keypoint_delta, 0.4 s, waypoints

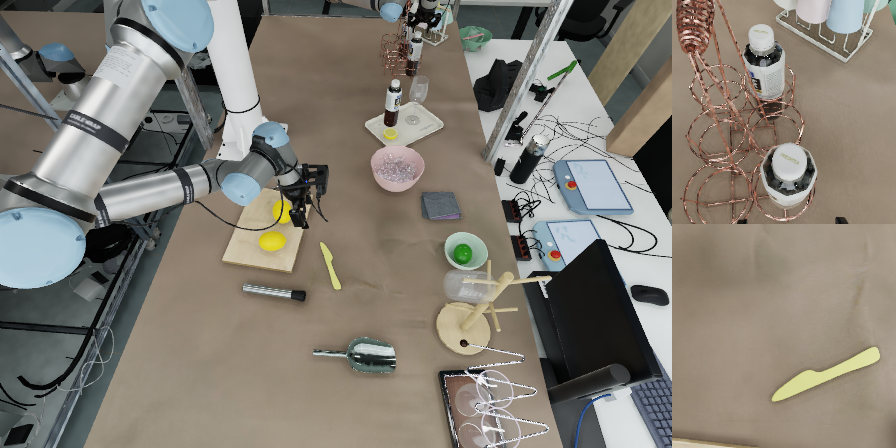R -93 822 611, 20 98 -2, -9 0 -100, 88. L 371 776 1616, 4 88 48, 100 1 -9, 60. Camera 1026, -1 82 58, 100 1 0

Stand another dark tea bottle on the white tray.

R500500500499500495500500504 L507533552495500500504500499
